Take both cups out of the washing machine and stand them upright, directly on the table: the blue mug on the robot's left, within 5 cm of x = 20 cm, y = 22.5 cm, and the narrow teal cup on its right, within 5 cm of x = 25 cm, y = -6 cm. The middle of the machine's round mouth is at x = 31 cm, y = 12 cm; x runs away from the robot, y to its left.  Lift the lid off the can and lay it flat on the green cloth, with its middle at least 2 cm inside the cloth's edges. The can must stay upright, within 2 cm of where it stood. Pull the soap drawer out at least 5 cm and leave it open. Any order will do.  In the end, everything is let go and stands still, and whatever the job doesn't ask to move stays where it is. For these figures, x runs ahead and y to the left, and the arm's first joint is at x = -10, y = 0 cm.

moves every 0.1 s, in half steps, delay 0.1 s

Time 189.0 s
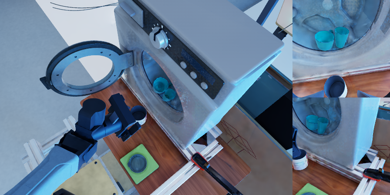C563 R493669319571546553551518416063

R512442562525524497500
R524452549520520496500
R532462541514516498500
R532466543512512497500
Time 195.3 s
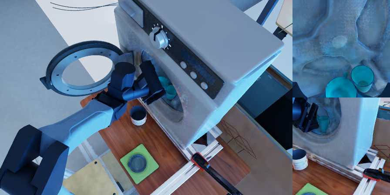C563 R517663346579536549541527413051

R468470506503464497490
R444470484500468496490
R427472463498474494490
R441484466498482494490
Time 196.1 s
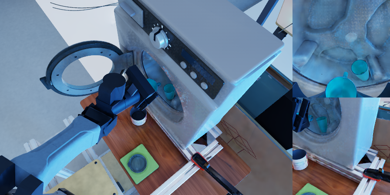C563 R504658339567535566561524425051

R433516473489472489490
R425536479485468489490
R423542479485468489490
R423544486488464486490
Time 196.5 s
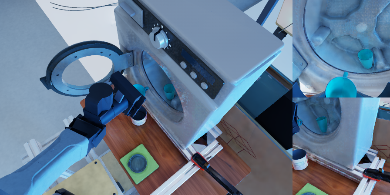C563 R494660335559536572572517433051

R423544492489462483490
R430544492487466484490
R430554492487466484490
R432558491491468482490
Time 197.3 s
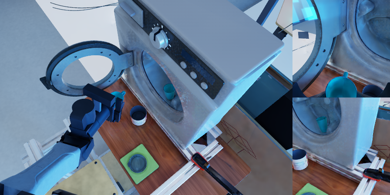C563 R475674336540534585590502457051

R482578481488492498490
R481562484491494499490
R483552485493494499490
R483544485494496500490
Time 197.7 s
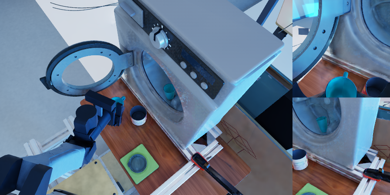C563 R474683335539535585591500459051

R485542484494496500490
R486538486494496500490
R486538486494496500490
R485536484494496500490
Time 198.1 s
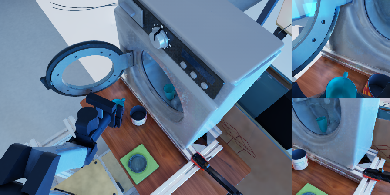C563 R474687335539535585591500459051

R487534484494496500490
R487526484494496500490
R486520486496496500490
R488516486
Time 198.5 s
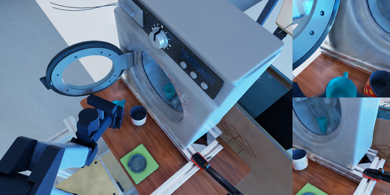C563 R474689335538536585591500459051

R488518486
R487518484494496500490
R488516486494496500490
R489512489
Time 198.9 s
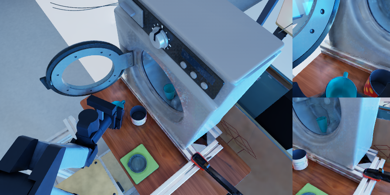C563 R474690335538536585591500459051

R493506494
R497502497
hold
hold
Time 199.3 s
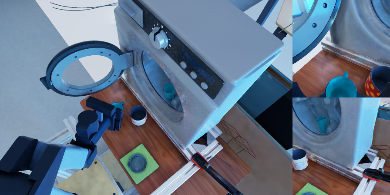C563 R473691334537538585592499460051

R497500499500500500523
R497500499500500500523
R499500498500500500517
hold
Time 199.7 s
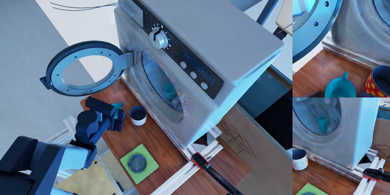C563 R472691333537538585592499461075

R503496501
hold
R503496501
R500468496
R497440488
R512404491511506496500
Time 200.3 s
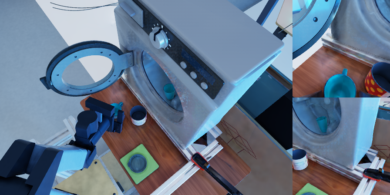C563 R472691331536542583592498461074

R525388497516512491500
R557396497515524483493
R589396497516536476493
R612402489514546471495
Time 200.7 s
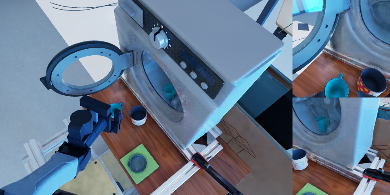C563 R476677328543536583589496455065

R618408483511550470500
R619408480509552468493
R620406478506552467500
R605420492507542474500
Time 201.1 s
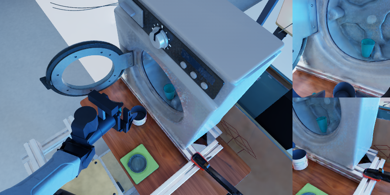C563 R490668325563527573577487438059

R582444506503528481500
R561466512500518489500
R549472515500512494500
R543470515504510494500
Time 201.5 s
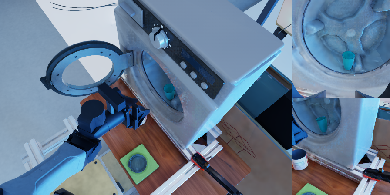C563 R502662325574521564567481428057

R538470515504510494500
R534476514502508495500
R534474514504508494500
R534474514504508494500
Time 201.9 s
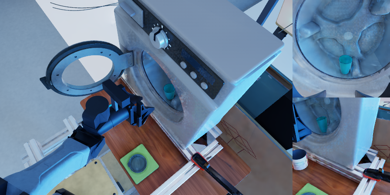C563 R504660326575521562566481427057

R534474514504508494500
R529476512505506496500
R523476510505506496500
R519478510505504496500
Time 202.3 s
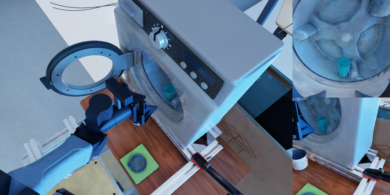C563 R507660327577520561564480426057

R517478510505504496500
R517478510505504496500
R517478510505504496500
R514482507
R510492503
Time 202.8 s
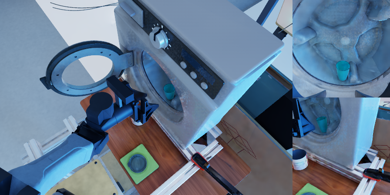C563 R508658328577518561564481425057

R506498500
hold
hold
hold
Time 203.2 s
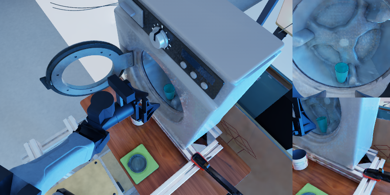C563 R509657328578518560563480425057

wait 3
R521502515
R544504530
R554508537
R545510536
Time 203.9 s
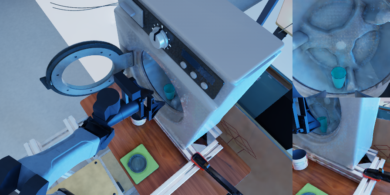C563 R515657330580517558560480422057

R528510532500492500500
R521510530500492500500
R515514526500492500500
R513514523498494501500
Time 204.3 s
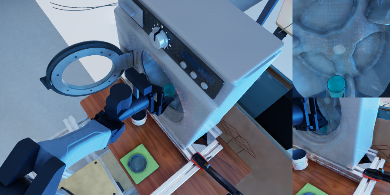C563 R522659335580516558560480422057

R507512517498494501500
R504508516498494501500
R504508516500494500500
R507510517
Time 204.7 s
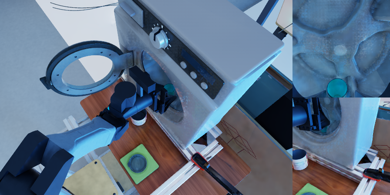C563 R524660337580517558560480423057

R507514517
R507514517499494503500
R503510512499494503500
R499504509
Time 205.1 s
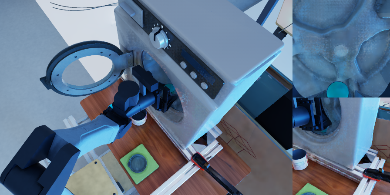C563 R526661338580517558560480423057

R494504507
R494506507
R494506507
R494506507
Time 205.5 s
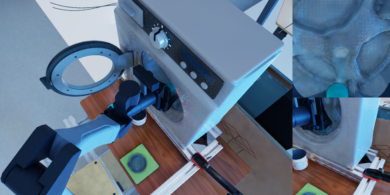C563 R526661339580516558560480423057

R493506505
R495506504
R496506501
R498506501
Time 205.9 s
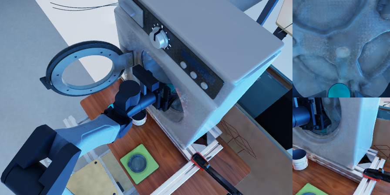C563 R526661339579516560562480424057

R498504501
hold
hold
hold
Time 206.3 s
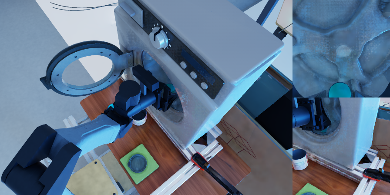C563 R525662339578517560562480424057

hold
R500500500500500500493
R500500500500500500493
R500500500500500500485
R500500500500500500485
R500500500500500500485
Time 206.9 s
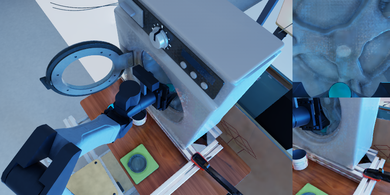C563 R525662339578517560562480424041

R500500500500500500485
R500500500500500500493
R499500498500502500485
R500500500500500500493
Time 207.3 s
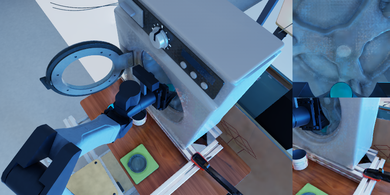C563 R525662339578517560562480424036

R500500500500500500493
R500490500501500497493
R500480500503500497490
R482474488
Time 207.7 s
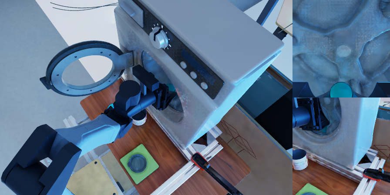C563 R525662339578517560562480424036

R467470477504500494490
R448470456506504498490
R429478442504510500490
R428488438503514503490
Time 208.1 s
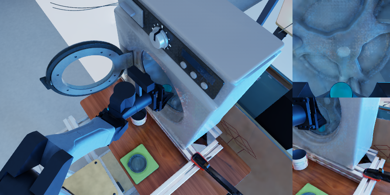C563 R521659337578516560562480424036

R433496430507518506490
R439504419507522508490
R442508414508524510490
R461506436507520506490
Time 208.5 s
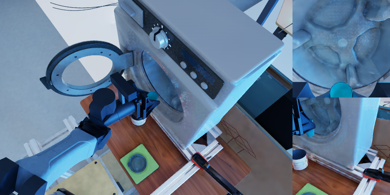C563 R508658327581519556558483421036

R493516434509520505490
R516534422507522508490
R522548409506522510490
R519530430507516506490
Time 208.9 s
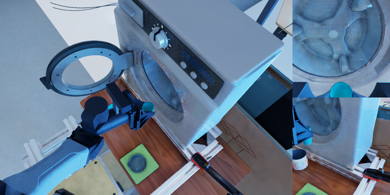C563 R508661319584520550553486416036

R520528438509514505490
R525530438510512504490
R529544426509512507490
R516538444507508506490
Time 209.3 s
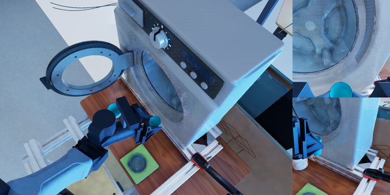C563 R514666309589521541544490411036

R514538449506506509490
R519542445507506508490
R526554429506510510490
R511552448502506510490
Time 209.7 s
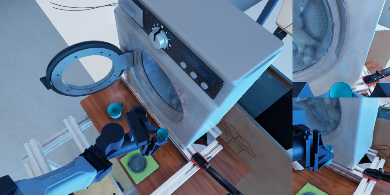C563 R519670299591521535537494407036

R502558462502502510490
R500558472503500507490
R500566468501502508490
R494564470499502509490
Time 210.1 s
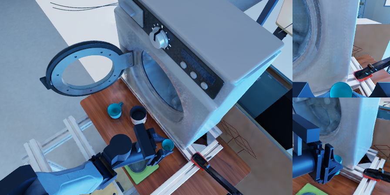C563 R523676293592522532534497406036

R494552474501500508490
R493540477500500506490
R489534483
R486532486
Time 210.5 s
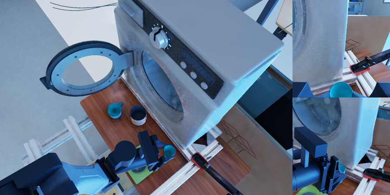C563 R525683291592524531533498406036

R485532489
R486534486
R486532486
R486528486
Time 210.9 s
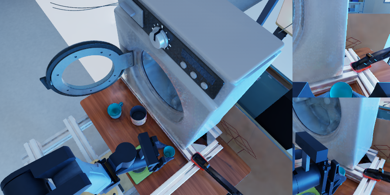C563 R525686291592524532533498406036

R486520486
R486514486
R486510486
R486512486
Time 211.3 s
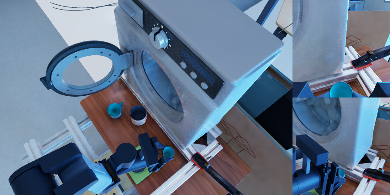C563 R524687291592524532533498406036

R486510486
R492508490
R496502495
hold
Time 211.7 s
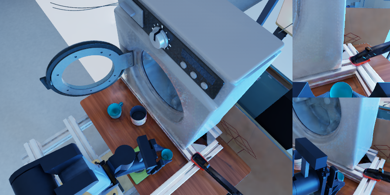C563 R523689289591526531533498406036

hold
hold
hold
hold
R500498500500500500522
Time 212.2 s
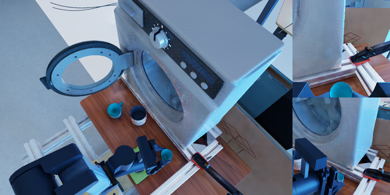C563 R523689289591526532533498406036

R500498500500500500522
R500498500500500500516
hold
hold
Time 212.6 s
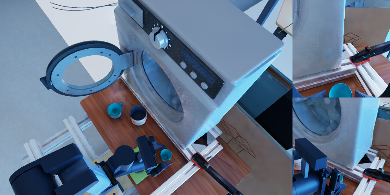C563 R523689289591526532533498406057

hold
hold
R495470498
R488442496
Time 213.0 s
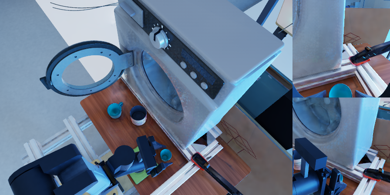C563 R522689288591529531533497406057

R485400506506498493500
R484384519508496488500
R478370548510490487500
R476354568511488485500
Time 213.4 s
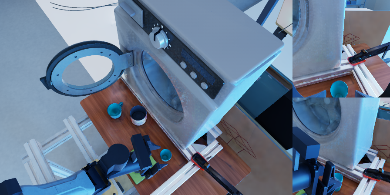C563 R517679288589531533535497407057

R471346574512488482500
R470346570510490483500
R469352567509490486506
R467354563510490487506
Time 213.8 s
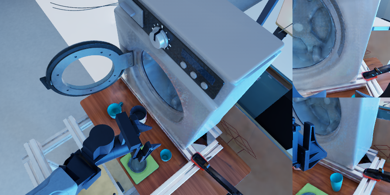C563 R509659299586527543546497411058

R465352564511490489505
R461352563511490489500
R460352566513490488500
R460358566511490489500
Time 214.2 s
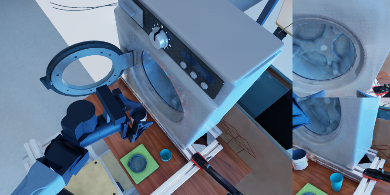C563 R501635312582521554556498417064

R461368565508490493500
R459372564506490493500
R459368564506490493506
R458368567508488493506
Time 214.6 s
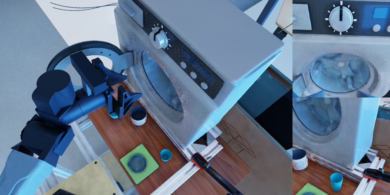C563 R494618321577518561562498422065

R475408545506494493500
R490452523502500495500
R499486509
R502492510
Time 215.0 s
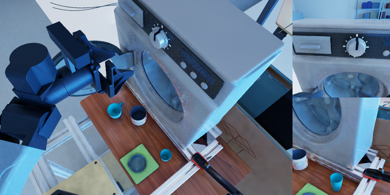C563 R489605327575514565566499424071

R500488511
R499486509
R500488506
R501492504
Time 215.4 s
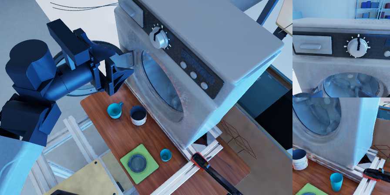C563 R489604328575514564565499424071

R501496502
hold
hold
hold
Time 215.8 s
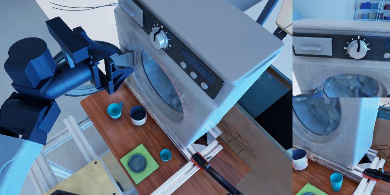C563 R489604328576514564565498424071

R493474537502502499500
R486450572502504499500
R483434597504508499500
R487436596502512499500
R501452573504512499500
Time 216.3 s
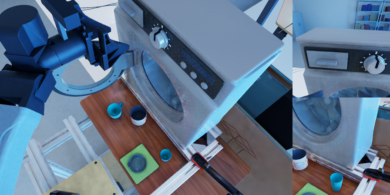C563 R486594344576513563564496423071

R515468548504512500500
R520482529503510501500
R519488525503506501500
R513496516
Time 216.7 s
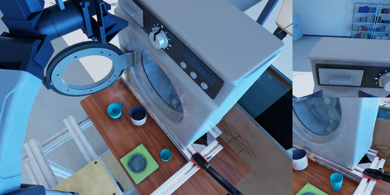C563 R487589351578511561562497421071

R517504510
R521506509
R523506510
R522506513
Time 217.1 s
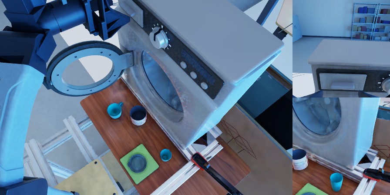C563 R488588353579511560561497421071

R521506515
R521506515
R517506510
R512508508
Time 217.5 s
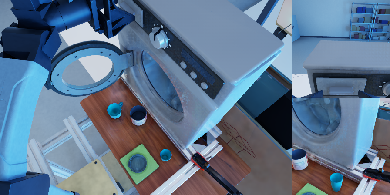C563 R491589355580511559559497419071

R507506506
R507506506
R507506506
R506506504
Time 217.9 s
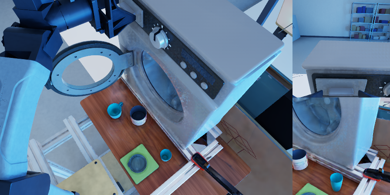C563 R491589355580511559559497420071

R506504504
R504504505
R501504504
hold
